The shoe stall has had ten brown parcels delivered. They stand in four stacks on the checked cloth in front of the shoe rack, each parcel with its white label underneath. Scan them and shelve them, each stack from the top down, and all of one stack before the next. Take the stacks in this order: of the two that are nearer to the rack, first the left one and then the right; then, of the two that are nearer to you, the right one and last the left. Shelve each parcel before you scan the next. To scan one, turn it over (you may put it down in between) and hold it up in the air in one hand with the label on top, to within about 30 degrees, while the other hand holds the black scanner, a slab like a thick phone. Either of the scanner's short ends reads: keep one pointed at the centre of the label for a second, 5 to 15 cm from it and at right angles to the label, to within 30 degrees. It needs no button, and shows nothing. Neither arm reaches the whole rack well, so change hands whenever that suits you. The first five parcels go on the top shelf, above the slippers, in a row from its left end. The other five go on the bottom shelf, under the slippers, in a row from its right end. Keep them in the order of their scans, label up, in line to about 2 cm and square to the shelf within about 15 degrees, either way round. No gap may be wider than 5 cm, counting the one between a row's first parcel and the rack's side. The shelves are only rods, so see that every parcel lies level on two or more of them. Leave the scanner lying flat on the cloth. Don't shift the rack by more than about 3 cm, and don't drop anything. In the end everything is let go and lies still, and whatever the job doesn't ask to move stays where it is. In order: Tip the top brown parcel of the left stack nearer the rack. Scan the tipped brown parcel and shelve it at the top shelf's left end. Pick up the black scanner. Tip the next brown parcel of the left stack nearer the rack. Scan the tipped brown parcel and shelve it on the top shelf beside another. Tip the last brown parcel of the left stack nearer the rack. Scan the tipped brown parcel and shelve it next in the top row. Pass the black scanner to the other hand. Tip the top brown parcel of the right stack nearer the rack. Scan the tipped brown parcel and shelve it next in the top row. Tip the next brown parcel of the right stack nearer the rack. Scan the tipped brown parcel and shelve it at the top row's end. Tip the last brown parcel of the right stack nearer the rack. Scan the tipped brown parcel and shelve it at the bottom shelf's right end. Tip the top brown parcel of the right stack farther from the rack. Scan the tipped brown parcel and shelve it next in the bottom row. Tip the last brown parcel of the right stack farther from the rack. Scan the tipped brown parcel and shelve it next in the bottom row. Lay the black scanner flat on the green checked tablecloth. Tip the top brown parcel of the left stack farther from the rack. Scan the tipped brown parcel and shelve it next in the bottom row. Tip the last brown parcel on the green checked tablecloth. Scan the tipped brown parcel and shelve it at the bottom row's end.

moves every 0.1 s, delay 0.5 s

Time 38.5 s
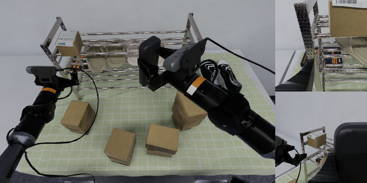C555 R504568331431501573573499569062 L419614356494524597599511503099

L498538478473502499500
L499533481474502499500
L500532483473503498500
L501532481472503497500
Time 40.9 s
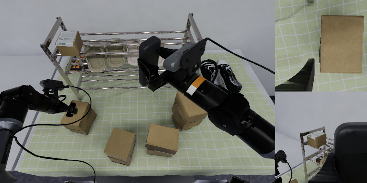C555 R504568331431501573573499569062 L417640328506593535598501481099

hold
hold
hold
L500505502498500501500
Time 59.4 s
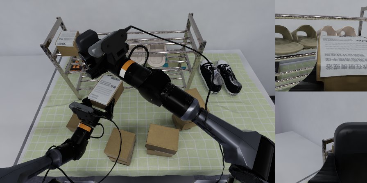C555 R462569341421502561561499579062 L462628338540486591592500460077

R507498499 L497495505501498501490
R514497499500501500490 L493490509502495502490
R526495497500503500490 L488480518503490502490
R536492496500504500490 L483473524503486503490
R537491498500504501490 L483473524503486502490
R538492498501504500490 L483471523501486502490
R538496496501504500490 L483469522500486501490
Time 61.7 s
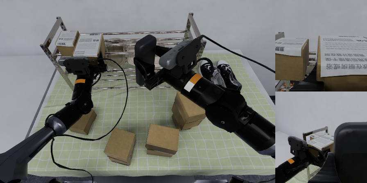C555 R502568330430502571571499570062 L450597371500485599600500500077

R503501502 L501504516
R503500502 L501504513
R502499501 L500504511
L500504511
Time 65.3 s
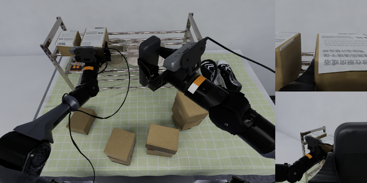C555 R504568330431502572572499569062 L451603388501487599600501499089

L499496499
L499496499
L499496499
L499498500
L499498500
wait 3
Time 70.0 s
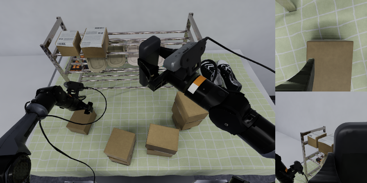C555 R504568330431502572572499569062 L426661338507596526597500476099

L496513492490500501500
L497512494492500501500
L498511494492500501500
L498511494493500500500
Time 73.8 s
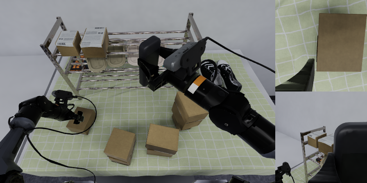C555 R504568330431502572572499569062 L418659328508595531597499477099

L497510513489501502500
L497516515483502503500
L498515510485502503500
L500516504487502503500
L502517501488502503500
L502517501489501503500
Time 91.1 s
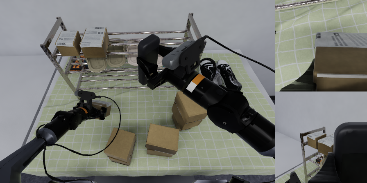C555 R502567333431501572572499569062 L446659339517572567597500475087

R461501510499496499490 L515452515526503491490
R459503510500496499490 L516450512527503491490
R462503509500496499490 L516452510525503491490
R462505507500496500490 L515450507526503490490
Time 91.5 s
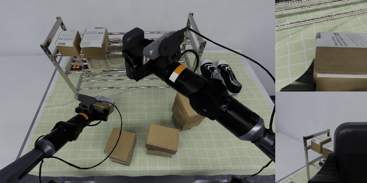C555 R491565337428501569569499572062 L451655340524558578596500471087

R465506506500496500490 L512449505526502490490
R468505503500496500490 L511450504525502490490
R477503502500497500490 L507454505521501492490
R483501500 L506454503520501492490
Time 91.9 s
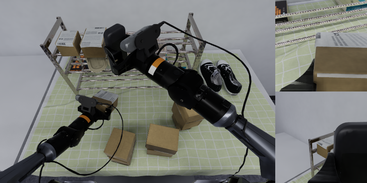C555 R478566342425501566566499575062 L456650341530542585594500466087

R487500499 L505456501519501492490
R489499498 L505456500519501491490
R490500498500498500490 L505457500519501492490
R491501498 L504458500518501492490
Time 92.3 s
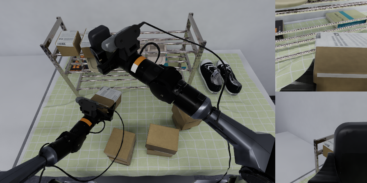C555 R468569344423502564564499577062 L459644341536527590593500463087

R493501498 L503461501516500493490
R495500498 L502463501515500493490
R497499497 L502463500515500493490
R497499497 L501462499515500493490
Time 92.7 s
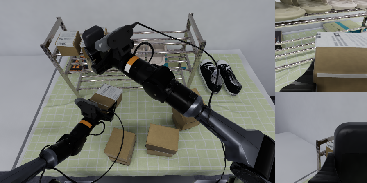C555 R465569345422501563563499578062 L461640340538517591592500461087

R497499497 L501465501514500494490
R497499497 L500467502512499494490
R498499497 L500468502511499494490
R499500498 L499470503510499495490
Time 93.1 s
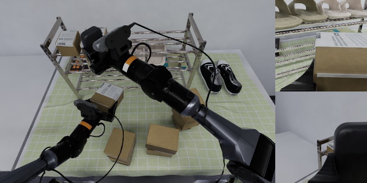C555 R464569345422502563563499578062 L462638339540511591591500460087

L498470503510499495490
L498470503510499495490
L498473503509499495490
L498479503507499497490
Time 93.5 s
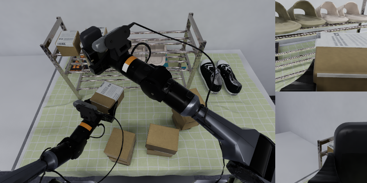C555 R463569345422502562562499578062 L463636338541508591591500459087

L498488503504499498490
L499495502
hold
hold
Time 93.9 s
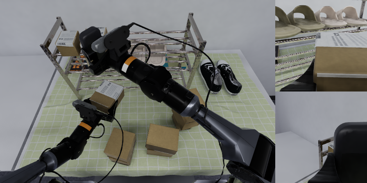C555 R463569344422502562562499578062 L463632338541502591591501459087

hold
hold
R507498500 L501494504502498501490
R515495500500502500490 L502486507504496501490
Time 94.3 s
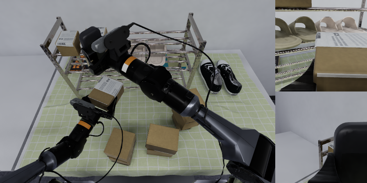C555 R463569344422502562562499578062 L463629339541498591591500459087

R529492499500504500490 L505475512507493502490
R541487500500506501490 L508470514507491502490
R544486501500506501490 L508471514507491502490
R545487499501506501490 L510476512504491502490
R545490497500506500490 L512479510501491502490
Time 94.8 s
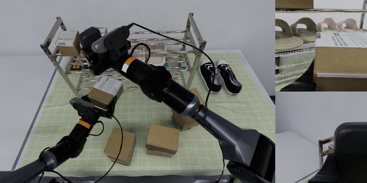C555 R464570344421502561561499579062 L462626340538495592592501462087

R546493496500506500490 L514479509500491503490
R532495498500505500490 L510488506499494503490
R532497497500505500490 L513493506497495503490
R536499495500505500490 L517493506495495502490
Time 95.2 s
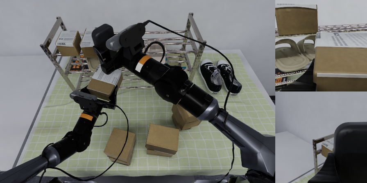C555 R476565343425502566566499575062 L464615344529487595596504471087

R543500493499506500490 L521490507494494502490
R532499496500505500490 L516494505496496502490
R532500493500505500490 L516493511495497501490
R535503491500506500490 L518490518495496500490
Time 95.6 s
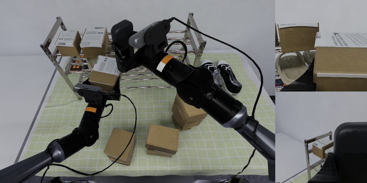C555 R488563341428501570570499572062 L467608347520486597598505481087

R542505490499507500490 L522485523494495499490
R531502494500505500490 L519492516495498500490
R531504492500505500490 L518497519496499501490
R534508489500505500490 L518499526496500500490
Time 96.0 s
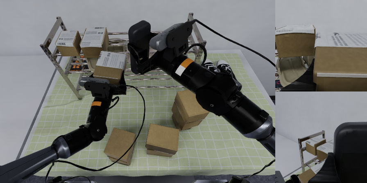C555 R500562338432501573573499568062 L471603349513490599599504487087

R539511486499507500490 L520497533496499500490
R529507491500505500490 L516500525496501501490
R528509490499505500490 L513505528497501502490
R531512488500506499490 L511508534498501502490
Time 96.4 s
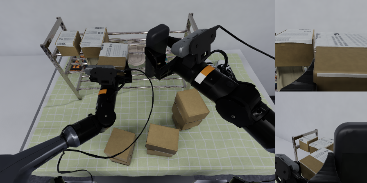C555 R511563334436501577577499564062 L475598356505493600600500495087

R533515487499506499490 L511509538
R527513489499505500490 L511510538499502502490
R519510493500504500490 L511509534499503502490
R513508496499503500490 L510506529499503503490
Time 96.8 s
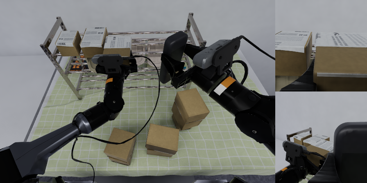C555 R521565329440501580580499560062 L478596365501496600600498499087

R510507498 L510505524499504503490
R506504500 L510506519500504503490
R503503501 L510508515499504502490
R502503503 L510509512499504502490
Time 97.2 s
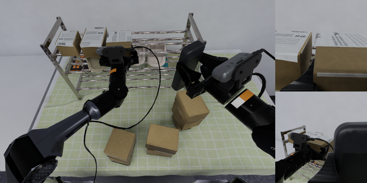C555 R531568324445501583583499555062 L479598378497497600600498502087

R502503503 L510508510500504502490
R502503503 L509507509500504502490
R501503502 L510505508500504502490
R501503502 L510507506500504502490
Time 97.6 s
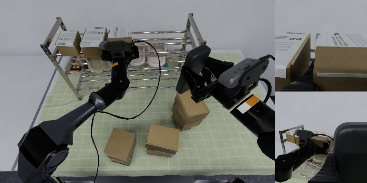C555 R533569323446501584584499555062 L479600384497497600600498503087

R501502502 L510510505499505502490
L510509503499505502490
L510509502499504502490
L510509502498504502490
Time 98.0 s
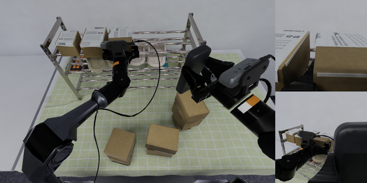C555 R533569323446501584584499554062 L479601387496497600600499504087

L510509502498504502490
L509509502498504502490
L509509502498504502490
L509509502498504502490
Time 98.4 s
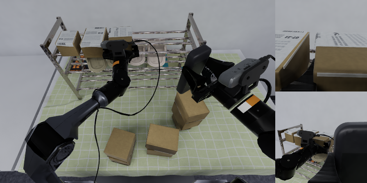C555 R533570323446502584584499554062 L479601388497496600600498503087

L507508501498503501490
L505507501
L504507500
L503506500
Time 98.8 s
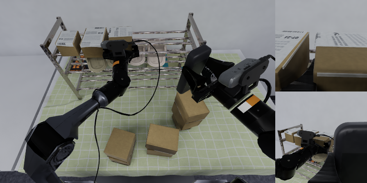C555 R533570323446502584584499554062 L479601388497496600600499503087

L503506500
L503506500
L503505500
L502505500
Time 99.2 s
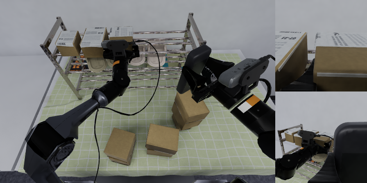C555 R533570323446502584584499554062 L479601388499496600600499501087

L502505500
L502504500
L502504500
L502504500
L502504500
L502504500
L502503500500500501514
L502503500500500501513
L502502500499500500509
L498491500
L496487499503499499500
L496487499503499499500
L496488499503499499500
L496489499503499499500
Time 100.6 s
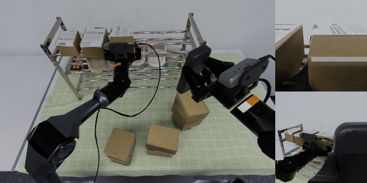C555 R533570323446502584584499554062 L481606389501500600600501499098

L497490499
L497491499
L497493499
L496495499
L497497499
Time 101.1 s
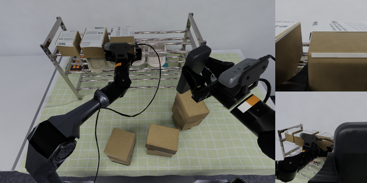C555 R533570323446502584584499554062 L481606389501499600600501499098

L497498500
L497500500
hold
hold
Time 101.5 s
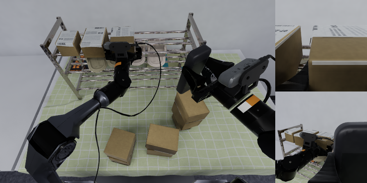C555 R533570323446502584584499554062 L481604389501498600600501499098

hold
hold
hold
L500502497
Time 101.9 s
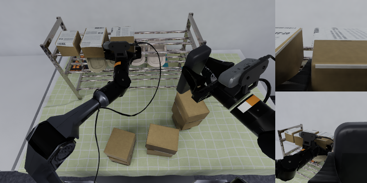C555 R533570323446502584584499554062 L481603388500497600600500500098

L500502495
L501501486498500501500
L503500478
L504498468497501501500
L504497462496500500500
L505494459496501500500
L506491458497502500500
L505494471498502500500
L510491476501506499500
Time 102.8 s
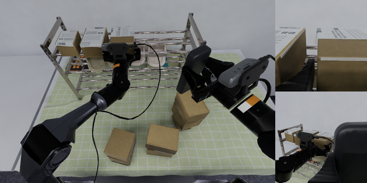C555 R533570323446502584584499554062 L480602382500498600600500500098

L516487477504510499500
L525485475508515498500
L533483473510520497500
L538488471509524498460
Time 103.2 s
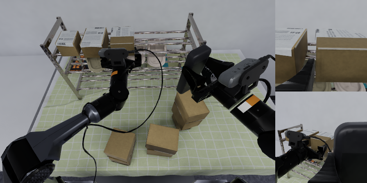C555 R533570323446502584584499554062 L481597369502499600600499498099

L540492469507525499460
L539498466505526500469
L538503463503525500489
L528505473501518501500
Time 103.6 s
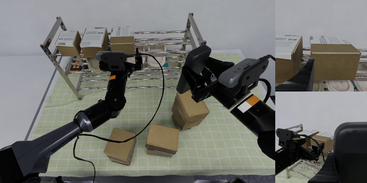C555 R533570323446502584584499554062 L485591362512491599599496487099

L526510472499518502500
L526513469498519503500
L523514472497517503500
L523518470496517504500
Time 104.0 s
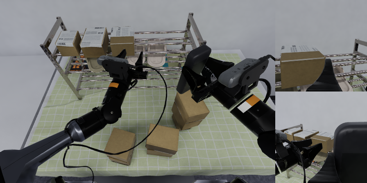C555 R533570323446502584584499554062 L495588351537482591592496461054

L522521467495518505500
L520520470495516505500
L521515466495516506500
L522510463495517506500
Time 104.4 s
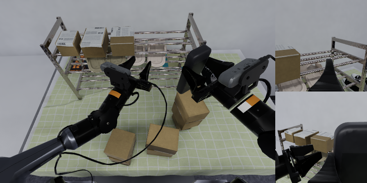C555 R533570323446502584584499554062 L502590342554482582583497445054

L519507465496516505500
L517502468496514505500
L514499472496511505500
L512497475497509504500
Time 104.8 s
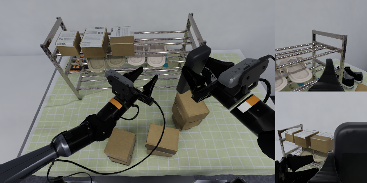C555 R533570323446502584584499554062 L507594332568487572573498431054

L509494480498507503500
L508494483498506502500
L507496487498505502500
L505497489498504502500
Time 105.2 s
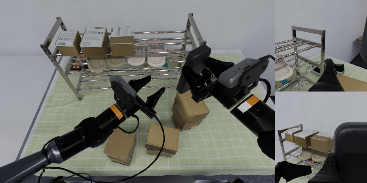C555 R533570323446502584584499554062 L512593321579493561561500421054

L504497491499503502500
L503497491499503502500
L503496491499503502500
L503496491499503502500
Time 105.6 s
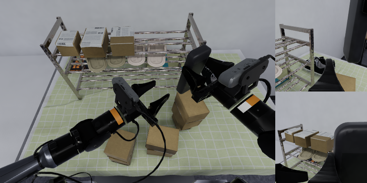C555 R533570323446502584584499554062 L514591316583495555555500417054

L503498493
L503499496
L502501498
L502501499
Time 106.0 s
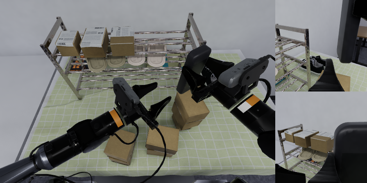C555 R533570323446502584584499554062 L514590313585497553553500415054

L502501499
L502501499
hold
hold
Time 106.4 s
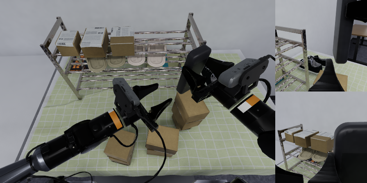C555 R533570323446502584584499554062 L515589312586498552552501414054

L505500503
L509499506
L520500513
L528502518498499500500
L522504514
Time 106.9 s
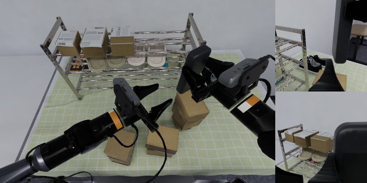C555 R533570323446502584584499554062 L515589311586498551551501414054

L520504513
L519503513
L520503513
L516504510
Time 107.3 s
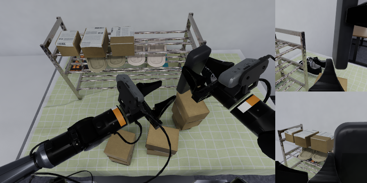C555 R533570323446502584584499554062 L520587314586498551551500414054

L513503508
L512502507
L511501507
L510502507
